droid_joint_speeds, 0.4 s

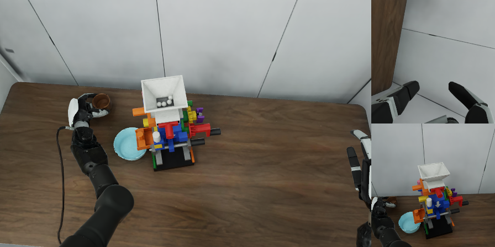R joints 8 -60 -24 -28 -30 5 -11, 392 -408 375, 90 11 -43, 39 24 89, 40, tips -6 126 182, -7 184 178, -16 123 108, -30 128 112, -51 130 118. L joints -52 -6 69 29 81 8 -21, 630 296 40, 58 -67 -47, 77 63 6, 63, tips 52 120 170, 48 202 164, 39 129 100, 54 131 101, 76 130 103. Camera 102 -56 1005, 44 4 -90, 8 -100 0

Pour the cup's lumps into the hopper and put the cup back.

[0.00, 0.00, 0.00, 0.00, 0.00, 0.00, 0.00, 0.54, 0.000, 0.000, 0.000, 0.000, 0.000, 0.000, 0.000, 0.000, 0.000, 0.000, 0.000, 0.000, 0.000, 0.000, 0.000, -0.01, 0.01, 0.01, 0.00, 0.01, 0.03, -0.02, 0.28, 0.000, 0.000, 0.000, 0.000, 0.000, 0.000, 0.000, 0.000, 0.000, 0.000, 0.000, 0.000, 0.000, 0.000, 0.000]
